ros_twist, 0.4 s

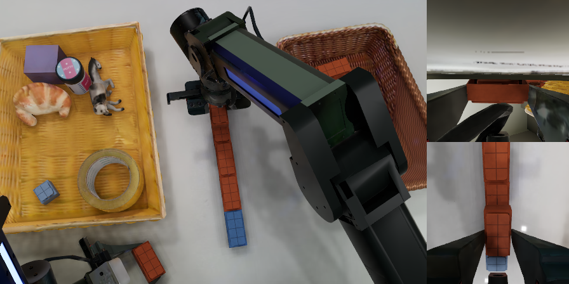R 465 -95 49, -1 -1 -100, 11 99 -1, 31. L 229 95 19, 25 -88 -41, 96 28 -1, 63. Camera 210 -22 802, 25 -6 -97, -24 -97 0

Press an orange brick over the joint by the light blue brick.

right_twist: {linear: {x: 0.000, y: 0.000, z: 0.000}, angular: {x: 0.00, y: 0.00, z: 0.00}}
right_gripper: {position: 0.000}
left_twist: {linear: {x: 0.002, y: 0.000, z: 0.000}, angular: {x: 0.00, y: 0.00, z: 0.00}}
left_gripper: {position: 0.022}
